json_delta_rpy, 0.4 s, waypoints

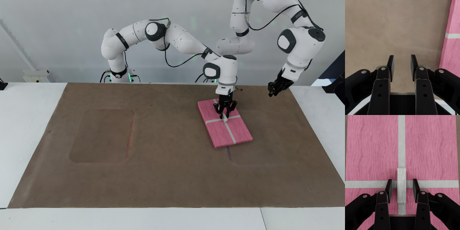R 466 292 64, 45 9 -89, 20 -98 0, 39. L 413 537 205, 0 0 -100, 20 -98 1, 28. Camera 1056 -56 894, -58 4 -81, 2 100 3

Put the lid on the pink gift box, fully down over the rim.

{"right": {"position": {"x": -58.2, "y": -47.8, "z": 111.6}, "rotation": {"roll": -0.2, "pitch": -0.3, "yaw": 0.0}}, "left": {"grip": 0.31}}
